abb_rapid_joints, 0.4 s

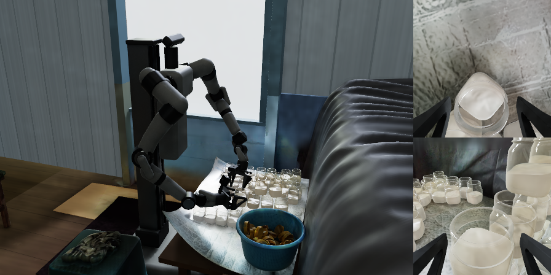R joints 35 25 -14 -91 0 -38 -21, 364 -48 129, 77 63 -7, 63 -77 0, 74. L joints -15 54 -59 -95 -22 1 -44, 314 141 75, -13 -39 -91, -95 32 0, 67. Torso joints 480. Base. Camera 619 -1582 978, -25 91 -34, 97 26 0
T_ROB_R: MoveAbsJ [35.2,25.4,-14.3,-91.3,-0.1,-37.8,-21.5], vmax, fine, tool0;
T_ROB_R: g_MoveTo 74.5;
T_ROB_L: MoveAbsJ [-15.0,53.6,-59.3,-94.8,-22.0,0.5,-44.4], vmax, fine, tool0;
T_ROB_L: g_MoveTo 67.3;
Set_torso [480.0];
Set_base [0.0,0.0,0.0];

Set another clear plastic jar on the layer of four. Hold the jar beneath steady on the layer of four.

T_ROB_R: MoveAbsJ [35.2,25.4,-14.3,-91.3,-0.2,-37.7,-21.5], vmax, fine, tool0;
T_ROB_R: g_MoveTo 62.1;
T_ROB_L: MoveAbsJ [-15.0,53.6,-59.3,-94.7,-22.0,0.5,-44.4], vmax, fine, tool0;
T_ROB_L: g_MoveTo 55.5;
Set_base [-0.1,0.1,0.0];
